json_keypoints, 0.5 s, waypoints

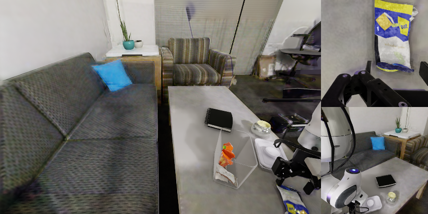R 405 5 34, -15 9 -98, 51 86 0, 75. Camera 274 480 508, 82 -14 -55, -18 -98 -1
{"arm": {"points": [422.7, -6.0, 152.0, 380.1, -36.0, 34.0, 429.1, 45.5, 33.9]}}

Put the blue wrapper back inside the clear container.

{"arm": {"points": [423.3, -7.6, 129.9, 381.1, -38.9, 11.9, 428.5, 44.3, 11.7]}}
